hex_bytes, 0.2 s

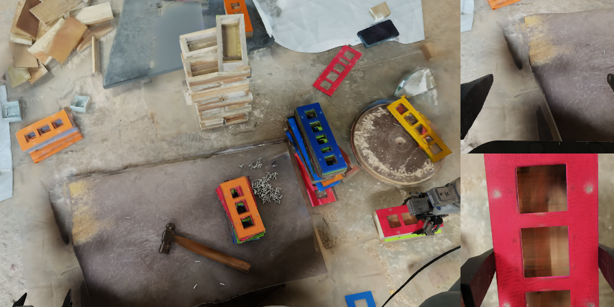R 531 1116 304, -21 98 -3, -16 -1 99, 83. L -426 948 87, -8 59 80, 100 1 9, 101. Camera 1161, 0 91 42, 100 0 0

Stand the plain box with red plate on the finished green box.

7B07F280E800800800969800800800800800800000
